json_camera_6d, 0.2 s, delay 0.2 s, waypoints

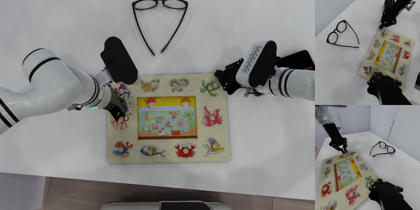R 155 -76 865, -54 -15 83, 51 -84 17, 0. L -88 -1 831, 23 14 96, 45 86 -23, 12. Camera 852, -4 -23 -97
{"right": {"position": [0.155, -0.076, 0.865], "rotation": [-0.672, -0.516, -0.532, 0.509, -0.843, 0.174], "gripper": 0.000}, "left": {"position": [-0.088, -0.001, 0.831], "rotation": [0.860, -0.490, -0.140, 0.453, 0.861, -0.231], "gripper": 0.012}}

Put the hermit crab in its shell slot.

{"right": {"position": [0.158, -0.072, 0.869], "rotation": [-0.682, -0.514, -0.521, 0.506, -0.845, 0.171], "gripper": 0.000}, "left": {"position": [-0.052, -0.028, 0.836], "rotation": [0.431, -0.902, -0.032, 0.892, 0.431, -0.138], "gripper": 0.000}}
